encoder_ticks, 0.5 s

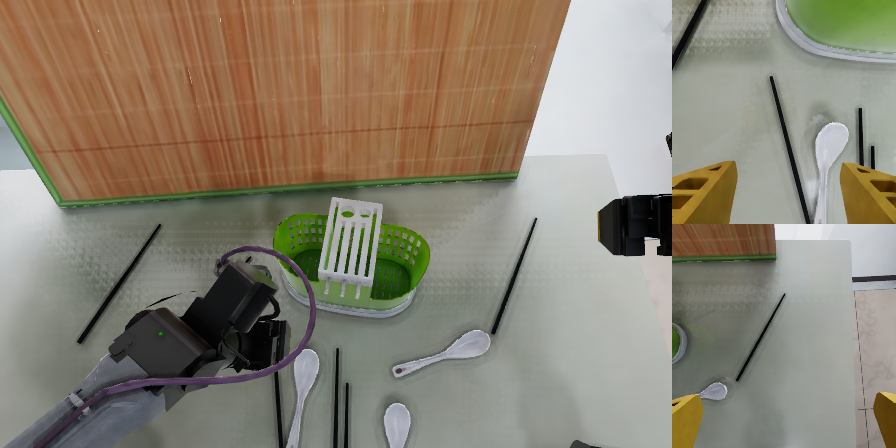R joints -13 77 99 -83 -5 -11, 275 -358 315, 49 -2 -87, -1 -100 1, 93. L joints -42 74 55 -50 -3 -32, 216 129 126, 29 -19 -94, -18 -97 14, 56. Camera 32 22 849, 44 -2 -90, -5 -100 -1
1901,2921,3172,1101,1989,1924,93,1573,2891,2672,1474,2013,1685,56

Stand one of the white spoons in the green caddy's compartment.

1901,2921,3172,1101,1989,1924,93,1475,2950,2621,1579,1983,1597,56
